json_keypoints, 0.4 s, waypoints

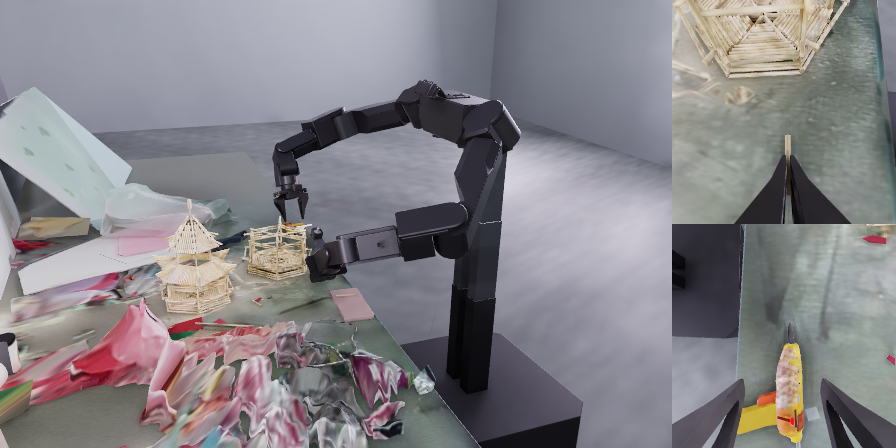R 414 -307 62, -2 39 -92, 100 3 -1, 59. L 482 132 41, 10 -72 -69, -99 -12 -1, 3. Camera 997 1682 791, -33 -88 -34, -94 35 0
{"right": {"points": [416.3, -353.2, 172.2, 374.5, -307.9, 62.0, 453.1, -305.4, 61.3]}, "left": {"points": [470.6, 218.3, 123.9, 470.9, 130.8, 40.9, 493.6, 133.6, 41.2]}}

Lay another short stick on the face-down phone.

{"right": {"points": [416.2, -353.2, 172.1, 374.0, -307.8, 62.0, 453.4, -305.3, 61.2]}, "left": {"points": [383.5, 261.4, 124.6, 431.4, 185.7, 44.2, 447.0, 198.2, 44.2]}}
